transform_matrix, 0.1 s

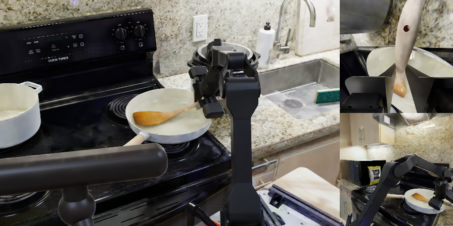R 487 -165 118, 48 10 -87, -87 12 -47, 15. Camera -427 386 741, 76 -37 -53, -44 -90 0
matrix: -0.060 -0.872 0.485 0.487 -0.988 0.122 0.097 -0.165 -0.144 -0.473 -0.869 0.118; gripper: 0.015

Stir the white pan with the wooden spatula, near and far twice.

gripper: 0.000
